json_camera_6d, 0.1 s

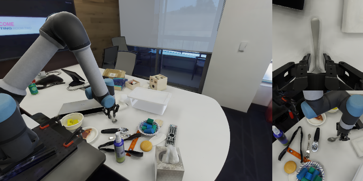R -190 197 1017, 0 89 46, 87 -23 45, 28. Camera 658, -1 -89 -46
{"arm": {"position": [-0.190, 0.197, 1.017], "rotation": [-0.501, -0.395, 0.770, 0.866, -0.228, 0.446], "gripper": 0.028}}

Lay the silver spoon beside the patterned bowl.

{"arm": {"position": [-0.190, 0.197, 1.017], "rotation": [-0.501, -0.395, 0.770, 0.866, -0.229, 0.446], "gripper": 0.000}}
